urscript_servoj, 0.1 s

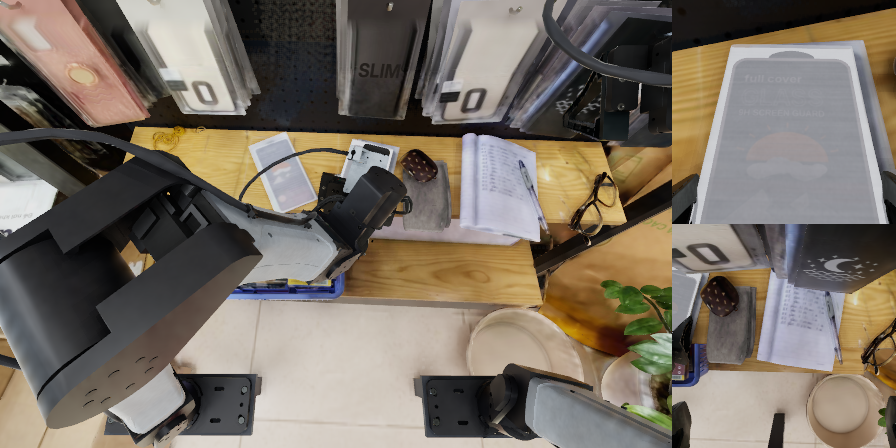R joints -13 77 99 -85 -7 -12, 273 -272 753, 46 2 -89, 2 -100 -1, 98. L joints -48 111 47 23 -29 -19, 359 -40 470, 80 -15 -58, -23 -97 -6, 86. Camera 53 3 1000, 40 1 -92, 1 -100 0
servoj([-0.2230, 1.3470, 1.7201, -1.4801, -0.1154, -0.2082]) # right
rq_move(0) # right
servoj([-0.8299, 1.9445, 0.8199, 0.4028, -0.5063, -0.3359]) # left
rq_move(32) # left

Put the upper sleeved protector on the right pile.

servoj([-0.8166, 1.9708, 0.8223, 0.5253, -0.4414, -0.3082]) # left
rq_move(44) # left
